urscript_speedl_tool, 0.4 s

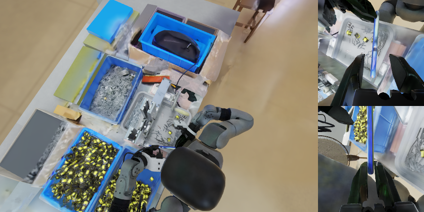R 86 732 6, -64 33 -70, -6 88 47, 9. L -8 691 -18, 53 79 30, -5 39 -92, 40. Camera 853, 0 96 27, 100 0 0

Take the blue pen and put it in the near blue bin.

speedl(in_tool([0.000, 0.000, 0.000, 0.00, 0.00, 0.00]), a=5) # right
rq_move(255) # right
speedl(in_tool([-0.006, -0.003, 0.031, 0.00, 0.02, 0.12]), a=5) # left
rq_move(129) # left
